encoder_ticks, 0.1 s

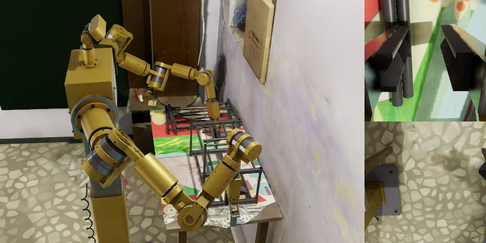R joints -47 39 87 -99 58 134 29, 441 -464 268, 3 2 -100, -2 -100 -2, 91. L joints 37 67 -43 -50 -58 71 -44, 571 339 32, 13 -29 -95, 24 -92 31, 27. Camera 122 -1490 1426, 11 82 -56, 99 -13 0
1516,2496,3032,923,2708,3576,2375,91,2473,2810,1559,1477,1389,2857,1549,27

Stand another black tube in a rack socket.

1516,2496,3032,923,2708,3576,2375,91,2483,2800,1554,1469,1388,2854,1550,29
